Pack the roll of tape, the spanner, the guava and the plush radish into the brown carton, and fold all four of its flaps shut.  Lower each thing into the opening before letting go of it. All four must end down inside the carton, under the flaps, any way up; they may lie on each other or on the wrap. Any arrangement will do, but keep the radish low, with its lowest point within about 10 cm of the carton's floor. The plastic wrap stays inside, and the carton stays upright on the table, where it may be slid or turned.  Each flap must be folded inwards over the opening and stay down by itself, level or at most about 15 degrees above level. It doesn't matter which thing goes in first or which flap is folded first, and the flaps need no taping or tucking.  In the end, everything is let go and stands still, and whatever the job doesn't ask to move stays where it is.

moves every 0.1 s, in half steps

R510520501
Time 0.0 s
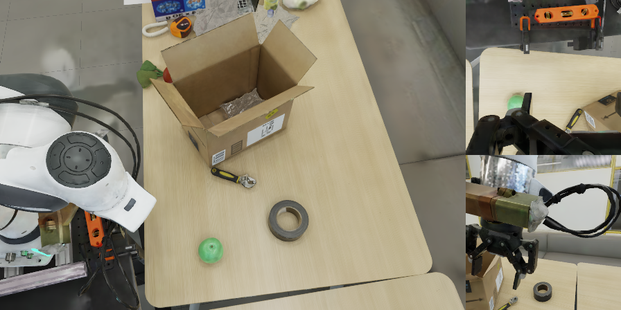C562 R442683318483597517479479596084e335599313

R522540502
R543574504496500500500
R561600503
R581626506489498504500
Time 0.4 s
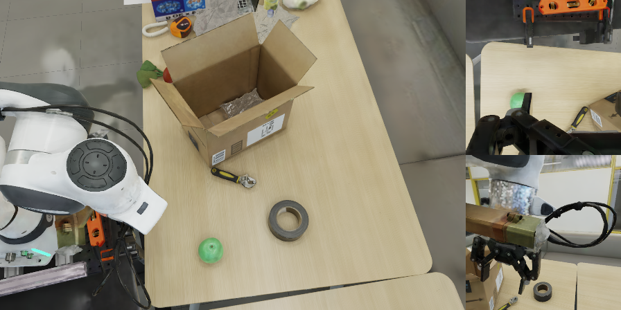C562 R447692319484598516479481596084e341596313

R594644506483496507500
R604652507479496507500
R610658506477496508500
R614658504479498507500
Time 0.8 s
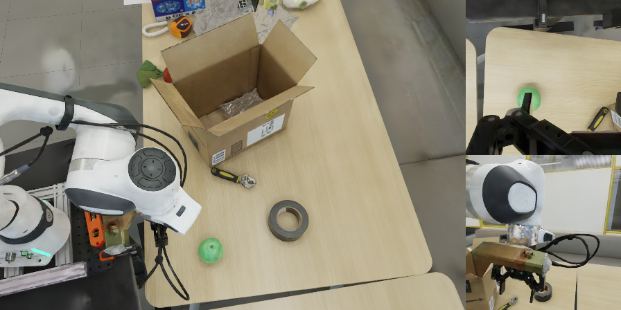C562 R459714320483598508477489597084e365591316

R619656501481498506500
R620656503485500506500
R617660507488502507500
R611666508489502506500
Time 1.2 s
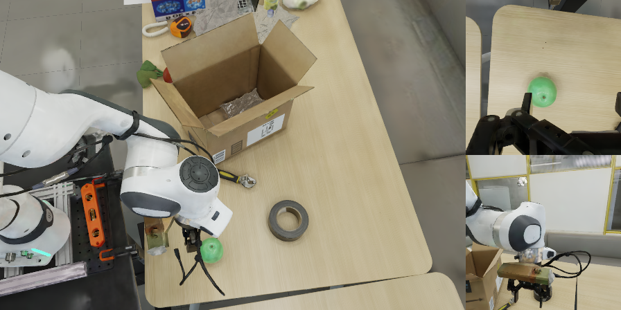C562 R473736320482598500477496597084e395594324

R607672508491500505500
R595676507495500503500
R583676507496500502500
R561660503
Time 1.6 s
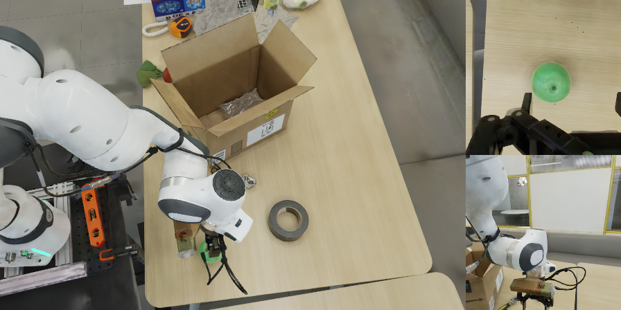C562 R484760322480598496478500597084e419606331

R543642499498498501500
R528608496
R519578497
R518542499
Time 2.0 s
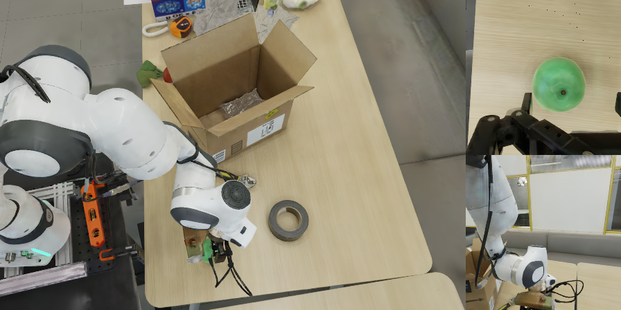C562 R486776321479598493477502597084e432617333

R516518500
R517504502
R515498503
R512498505
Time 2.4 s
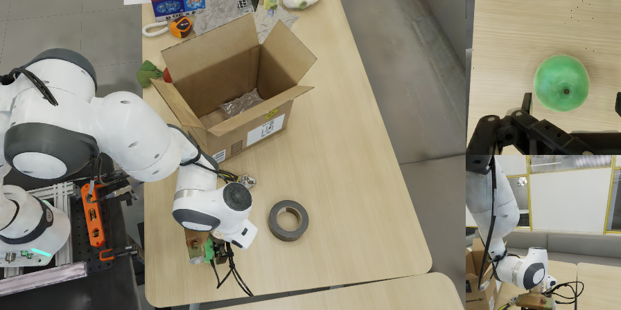C562 R487778321479598493477502597084e433619333

R509500504
R506500503
R504500500
hold
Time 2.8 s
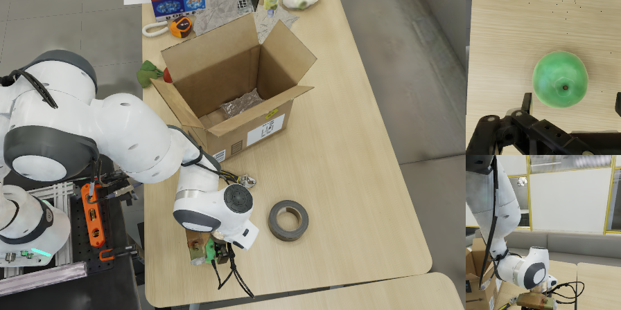C562 R488778321480598495477500597084e433619333

hold
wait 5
R495516491
R491532484
R488546482
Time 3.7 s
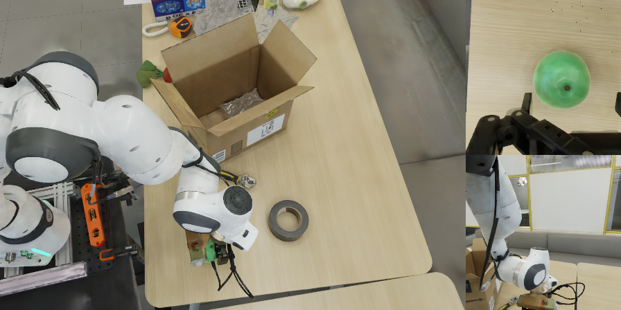C562 R488779320480598495477500597084e434620332

R486556483
R486560487
R489560492
R494556497
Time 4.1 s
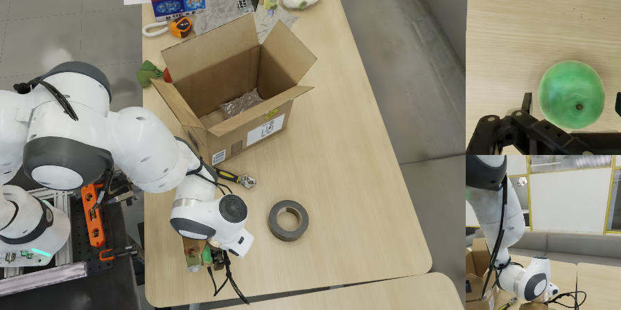C562 R485787318480598495477500597084e438625332

R496552497
R497544499
R499536498
R501524497
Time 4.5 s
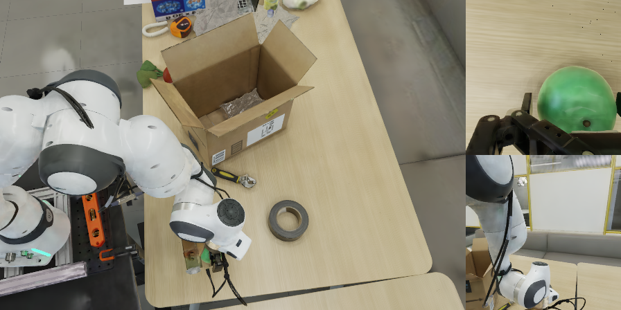C562 R484794318480598495477500597084e441629331

R504512498
R504506498500500500460
R504502500500500500460
R503500501500500500460
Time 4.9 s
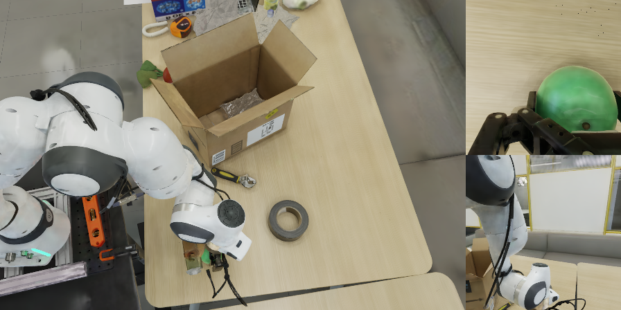C562 R484795318480598495477500597075e442630331

R502500499501500502460
R500502500501500502460
R500502500501500502460
hold
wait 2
